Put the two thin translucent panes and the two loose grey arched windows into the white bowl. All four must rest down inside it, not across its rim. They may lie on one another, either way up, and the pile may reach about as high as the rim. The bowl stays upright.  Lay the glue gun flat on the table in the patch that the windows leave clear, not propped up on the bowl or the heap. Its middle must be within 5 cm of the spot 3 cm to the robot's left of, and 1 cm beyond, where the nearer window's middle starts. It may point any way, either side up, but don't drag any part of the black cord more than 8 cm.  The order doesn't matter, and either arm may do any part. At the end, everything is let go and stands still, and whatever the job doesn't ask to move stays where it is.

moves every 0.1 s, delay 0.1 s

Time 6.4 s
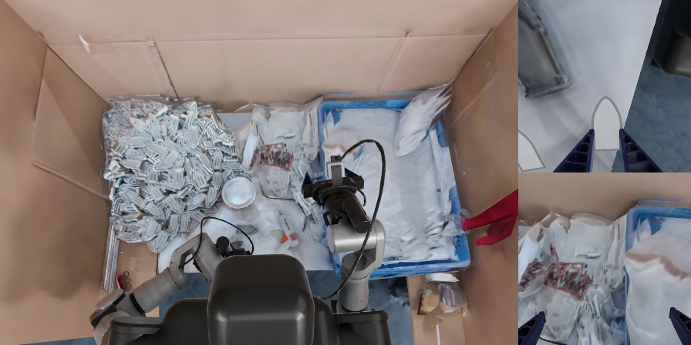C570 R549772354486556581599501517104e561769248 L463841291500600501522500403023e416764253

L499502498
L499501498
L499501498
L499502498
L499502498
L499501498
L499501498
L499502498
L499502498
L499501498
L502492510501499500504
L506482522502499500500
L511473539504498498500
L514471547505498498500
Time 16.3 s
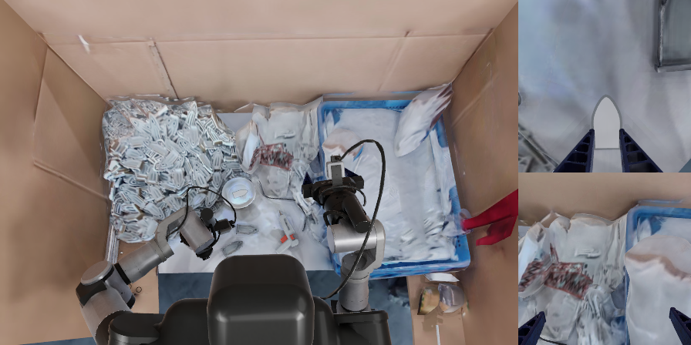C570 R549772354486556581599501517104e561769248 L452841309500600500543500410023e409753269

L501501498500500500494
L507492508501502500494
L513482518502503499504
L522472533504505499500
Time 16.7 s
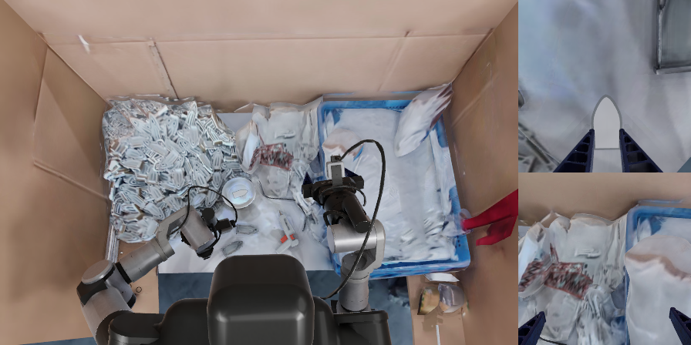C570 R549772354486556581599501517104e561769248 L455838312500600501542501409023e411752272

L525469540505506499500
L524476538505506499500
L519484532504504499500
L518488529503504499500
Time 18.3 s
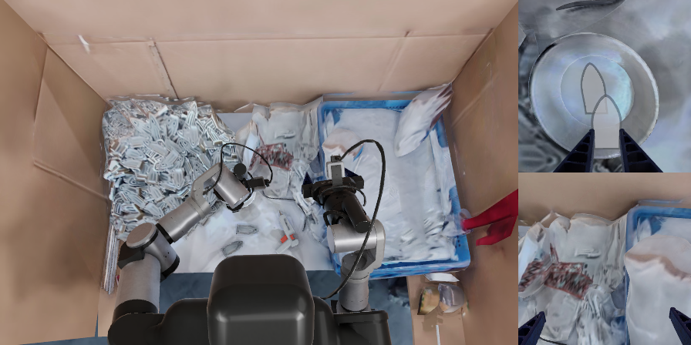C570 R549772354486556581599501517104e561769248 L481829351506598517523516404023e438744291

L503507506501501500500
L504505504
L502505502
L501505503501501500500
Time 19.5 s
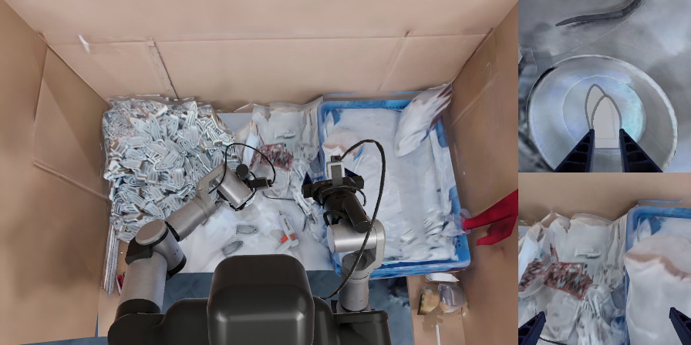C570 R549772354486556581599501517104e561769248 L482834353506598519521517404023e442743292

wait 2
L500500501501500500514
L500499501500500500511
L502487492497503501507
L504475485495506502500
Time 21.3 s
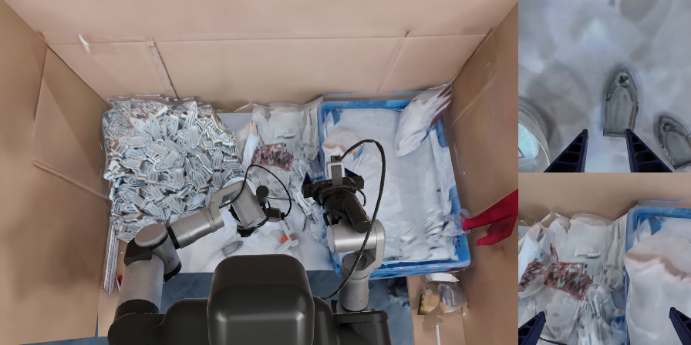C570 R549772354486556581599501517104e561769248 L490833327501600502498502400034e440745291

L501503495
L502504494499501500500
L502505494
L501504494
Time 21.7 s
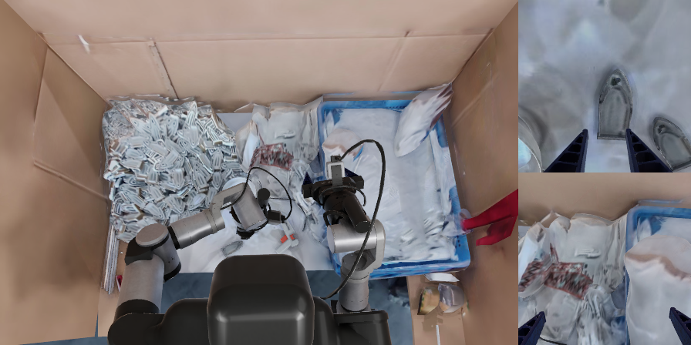C570 R549772354486556581599501517104e561769248 L490834325500600501497501400034e440746290

L501504495499501500500
L501503497
L501502498
L501501498
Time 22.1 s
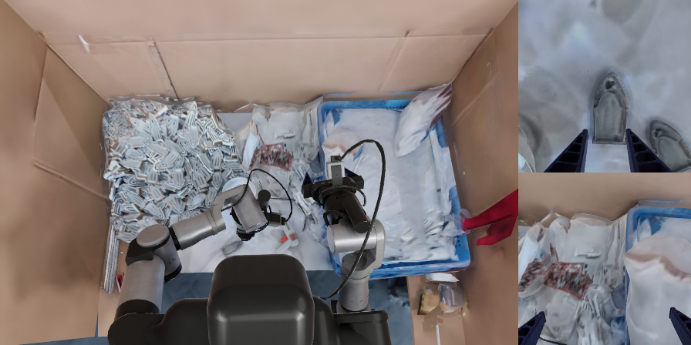C570 R549772354486556581599501517104e561769248 L490835325500600501496501400034e440746290

L501500498
L501500498
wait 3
L499505498500502500514
L499509499500503501514
L498510499499503501508
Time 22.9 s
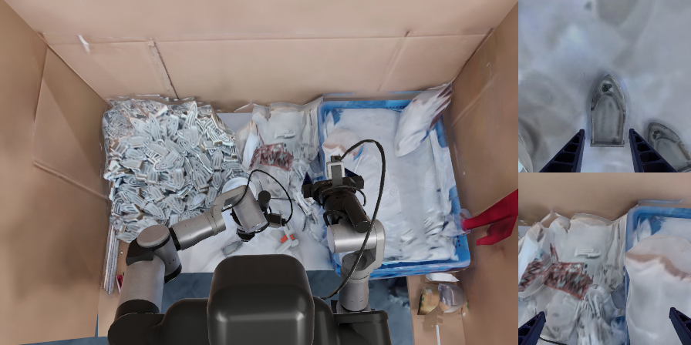C570 R549772354486556581599501517104e561769248 L490836324500600500493500400047e441746290

L499508500
L499505501
L499504500500501500500
L498505500500502500500
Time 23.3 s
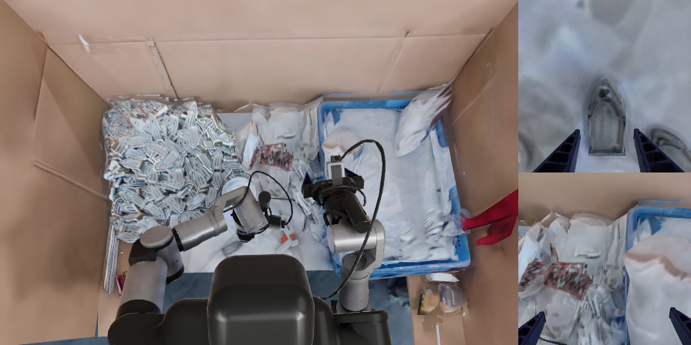C570 R549772354486556581599501517104e561769248 L490839324500600500491500400047e442747289

L498506500
L499506500500502500500
L500504500e500496503
L499502501e500495504
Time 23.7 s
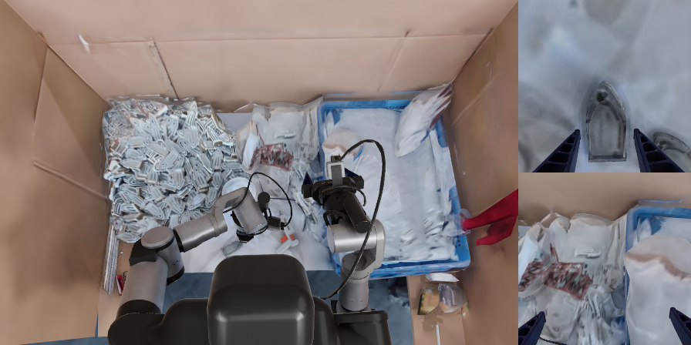C570 R549772354486556581599501517104e561769248 L490841323500600499489499401047e442747289

L497500503
L498500502
hold
hold
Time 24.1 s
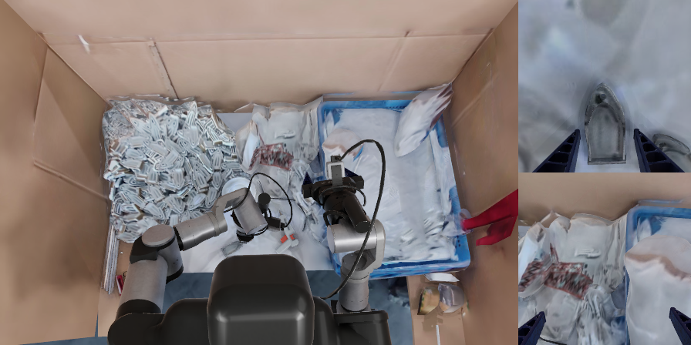C570 R549772354486556581599501517104e561769248 L490841324500600500488500401047e442746290

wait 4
L499500500500500500460
L499500500500500500460
L500500500500500500466
L500500500500500500469
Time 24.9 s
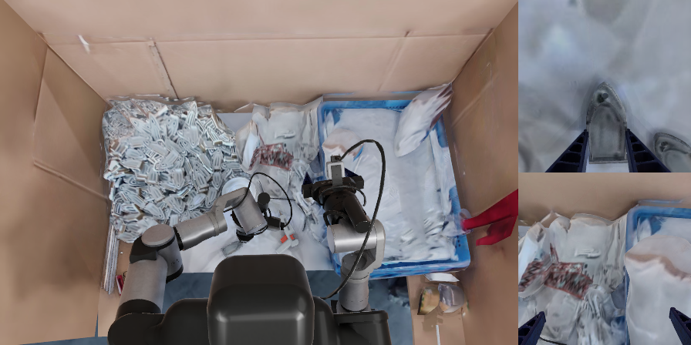C570 R549772354486556581599501517104e561769248 L490841324500600500489500401032e442746290

L500500500500500500469
L500500500500500500469
L498490507502497499490
L497479514504495498490
L494469525506492497490
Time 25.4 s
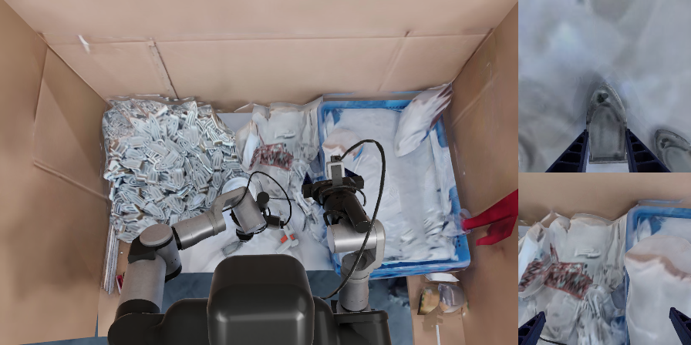C570 R549772354486556581599501517104e561769248 L489837326501600502493502400032e440745291

L494464531507490497490
L492472535507489497490
L493483535508489496490
L492492526506491497490
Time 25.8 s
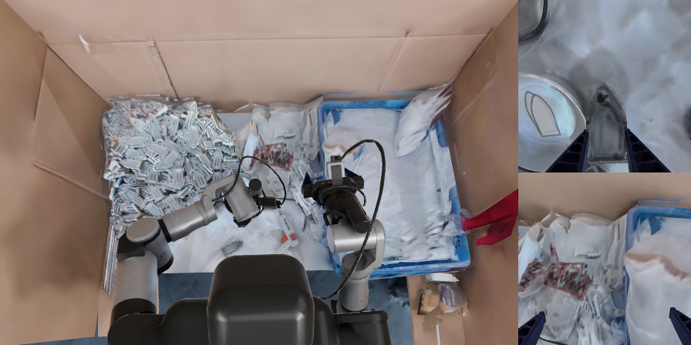C570 R549772354486556581599501517104e561769248 L487826340505599513509512401032e435741294

L493499522504493498490
L494505522504494498490
L495506520504494499490
L497504513502496499490
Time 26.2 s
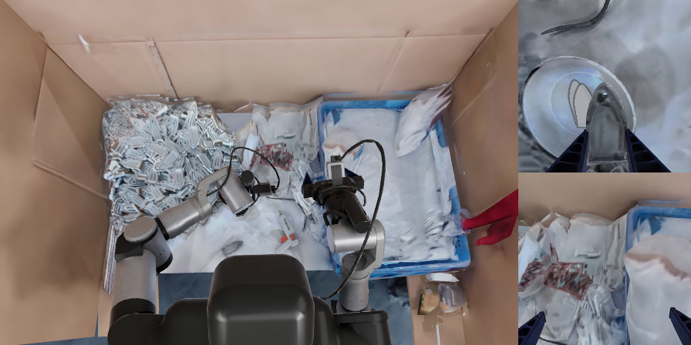C570 R549772354486556581599501517104e561769248 L485827348507598518517517403032e435740294

L498505510502497499490
L498506509502498499490
L499507506501498499490
L498506505501498500490
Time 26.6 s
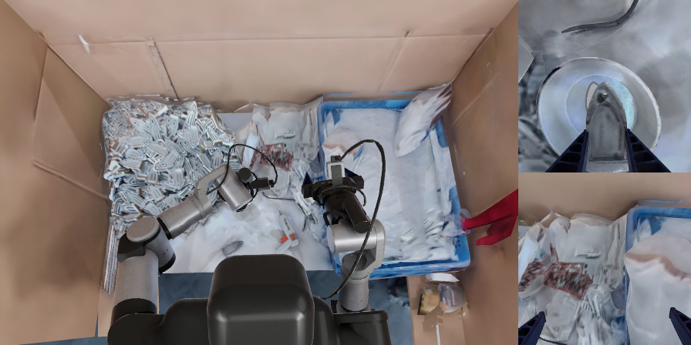C570 R549772354486556581599501517104e561769248 L484829352508597521522519404032e437741294

L499504504
L499504503501499500490
L499504503501499499490
L499505503
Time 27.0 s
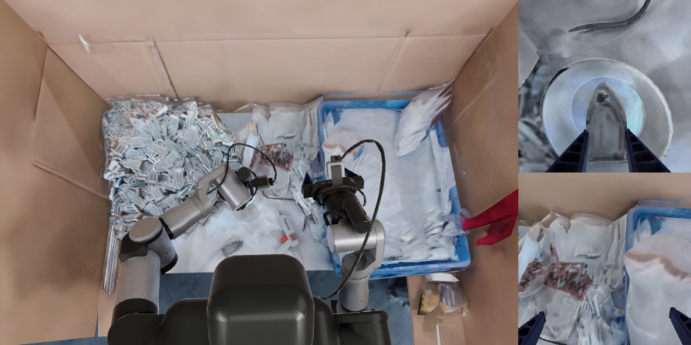C570 R549772354486556581599501517104e561769248 L484830354508597523523520405032e438741294

L499505503500498500490
L500503502
hold
hold
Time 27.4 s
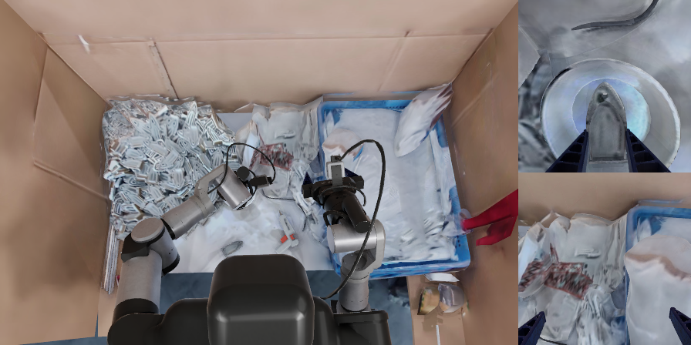C570 R549772354486556581599501517104e561769248 L483832355508597523525520405032e439741294

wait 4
L500500500501500500514
L500499500500500500511
L499491488497496500509
L497481478495492500500
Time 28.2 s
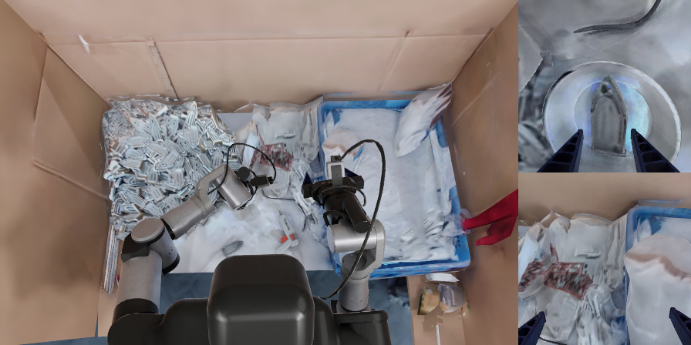C570 R549772354486556581599501517104e561769248 L483830353507597522528519406042e437742293

L499486469494493500500
L499495464494493500500
L498501461494493500500
L498501476497496501500
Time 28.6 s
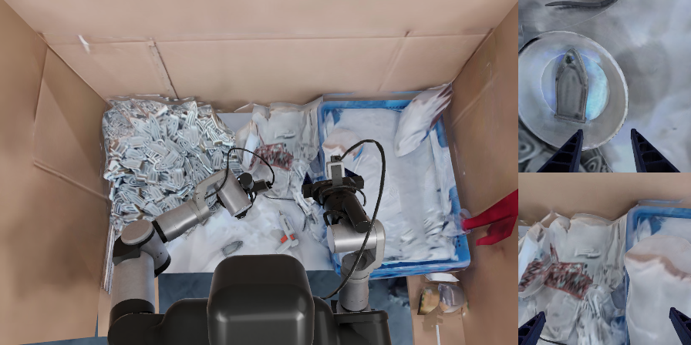C570 R549772354486556581599501517104e561769248 L482826340504599515539512409042e432743292

L498504476497496501500
L497506468495493501500
L496509461493493501500
L497505476496496500500
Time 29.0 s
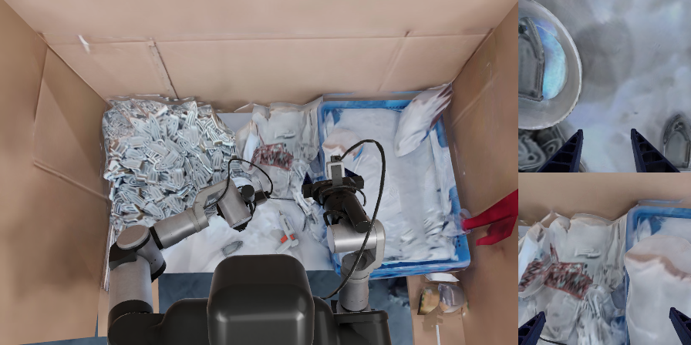C570 R549772354486556581599501517104e561769248 L481828330502599510545508411042e429745289

L497507477497496500500
L497509473496495501500
L497510471496496501500
L498507480497497501500
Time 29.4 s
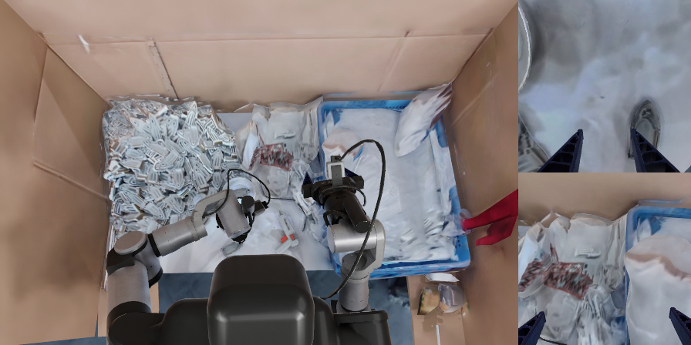C570 R549772354486556581599501517104e561769248 L481831319501600505552504414042e427748286

L497506484498497501500
L498505486498498500500
L498506486498499500500
L497505488498498500500
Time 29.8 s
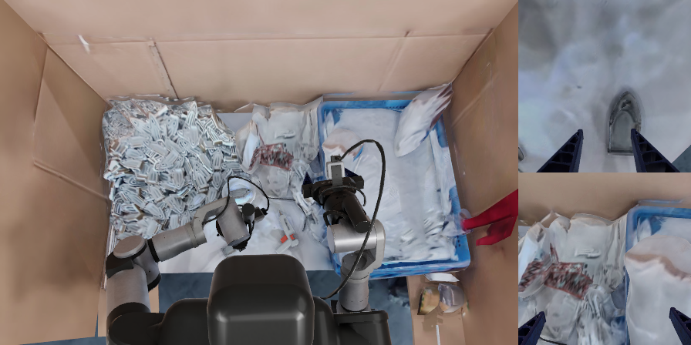C570 R549772354486556581599501517104e561769248 L480833314501600503554502416042e426750284

L498504491
L498503493
L498503493499499501500
L497503493
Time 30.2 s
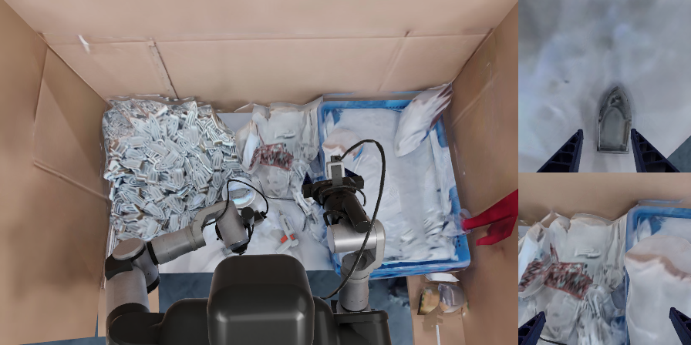C570 R549772354486556581599501517104e561769248 L480834311501600501556501417042e425751282

L498503493
L499503493499499500500
L498502495
L498501497
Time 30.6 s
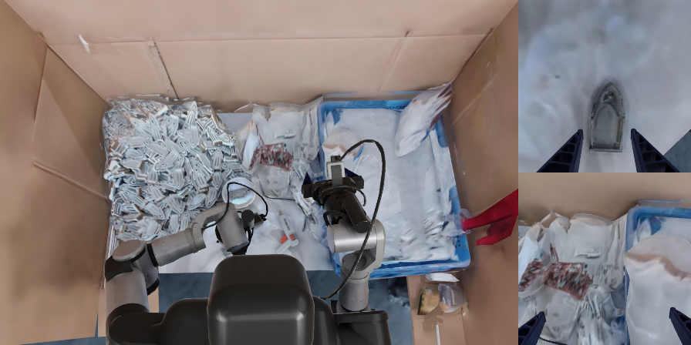C570 R549772354486556581599501517104e561769248 L480835309501600501556500417042e425752282

L498500499
L498501499
L498501499
L498501499
L498500499
L499500499
L499500498
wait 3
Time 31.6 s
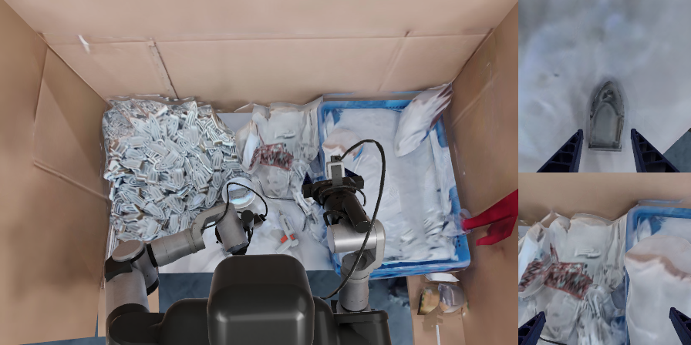C570 R549772354486556581599501517104e561769248 L479835309501600501556500417042e425752281

hold
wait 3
L498502499500504501506
L495504498500507501506
L495507499500505501500
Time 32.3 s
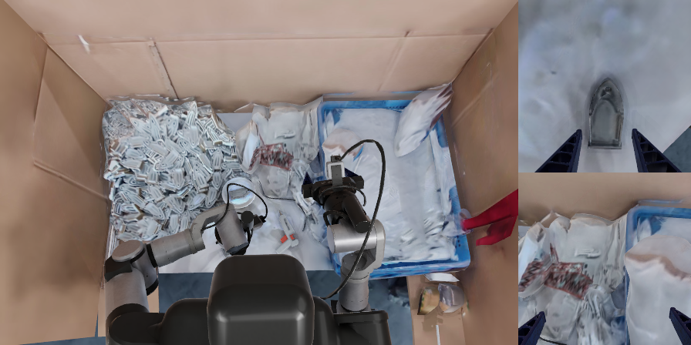C570 R549772354486556581599501517104e561769248 L478836308500600500552500415047e424752281

L497508500
L498508500500502500500
L500506500
L500504500
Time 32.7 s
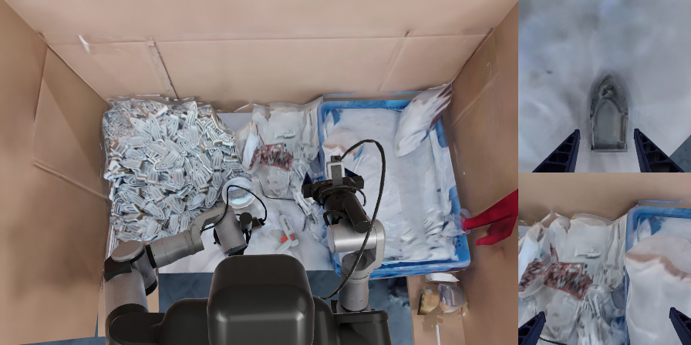C570 R549772354486556581599501517104e561769248 L477838308500600500550500414047e424752281

L500504500
L501505500
L501506501
L502505501
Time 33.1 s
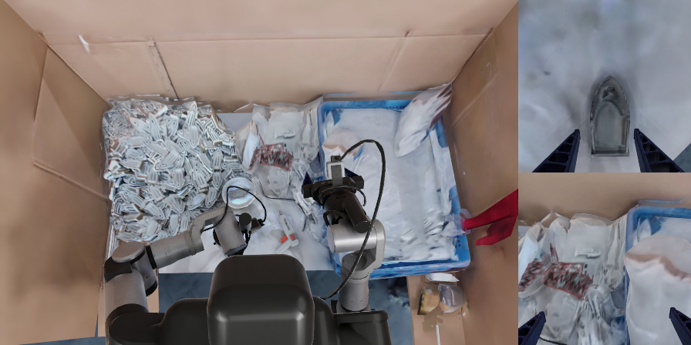C570 R549772354486556581599501517104e561769248 L477840308500600500550500414047e424752281

L501503500
hold
hold
hold
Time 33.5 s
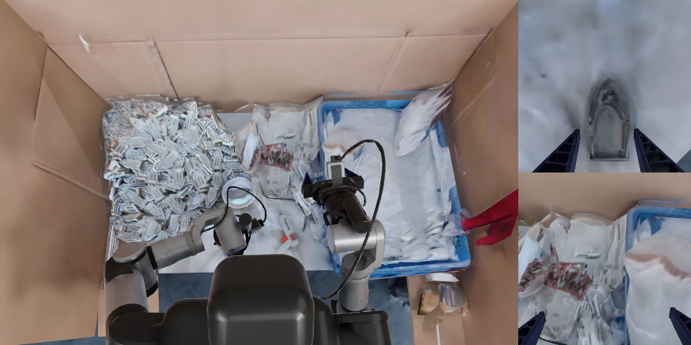C570 R549772354486556581599501517104e561769248 L477841308499600500550500413047e425753280

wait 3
L501500500500500500460
L501500500500500500460
L500500501500500500466
L500500501500500500469
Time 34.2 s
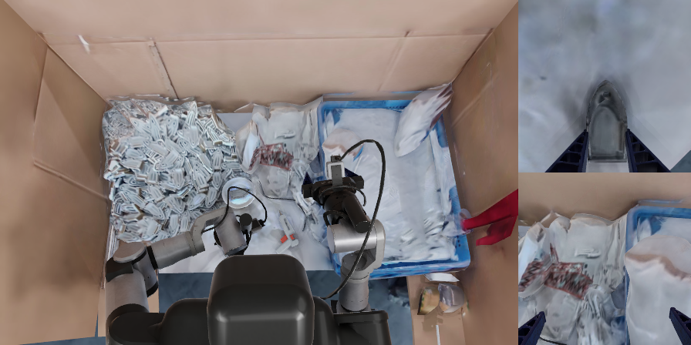C570 R549772354486556581599501517104e561769248 L477841308500600500550500413032e425753280

L500500501500500500469
L500500500500500500469
L501490510
L502481520502500499490
L504471534505499499490
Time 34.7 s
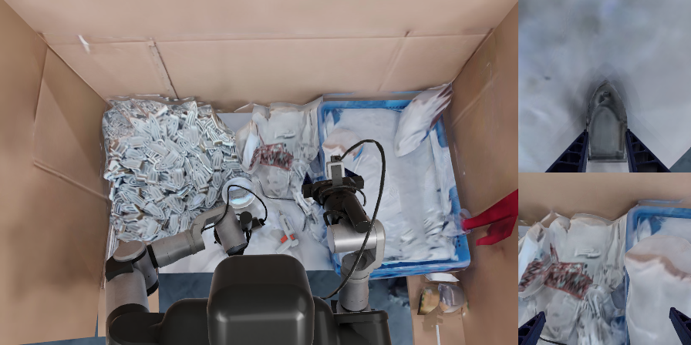C570 R549772354486556581599501517104e561769248 L478837312500600501550501413032e425751282

L503468538505499499490
L503472540505500498490
L502479536504500499490
L501484532504499499490
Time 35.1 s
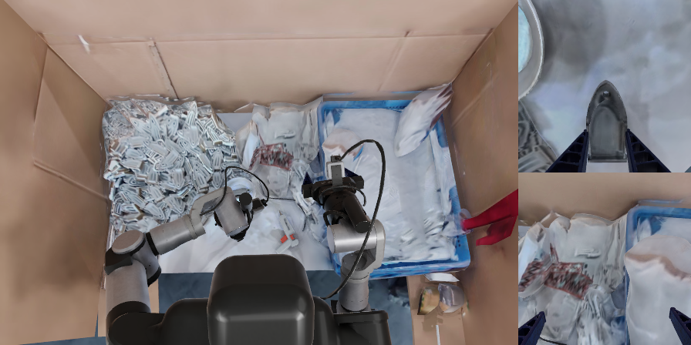C570 R549772354486556581599501517104e561769248 L479827326502600507550505413032e427746288

L504488533504500498490
L504493535504500498490
L504495534504499499490
L503499531504499499490
